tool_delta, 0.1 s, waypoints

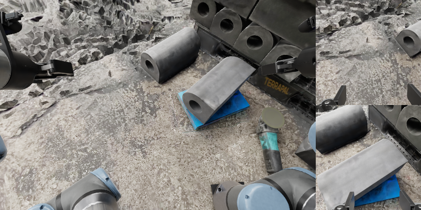R 358 389 328, -10 86 51, 98 0 20, 67. L -257 376 275, 10 84 53, 97 -19 12, 87. Camera 755, 4 89 46, 100 -4 0

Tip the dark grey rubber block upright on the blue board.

R494501507500500500493 L490519509500500500500
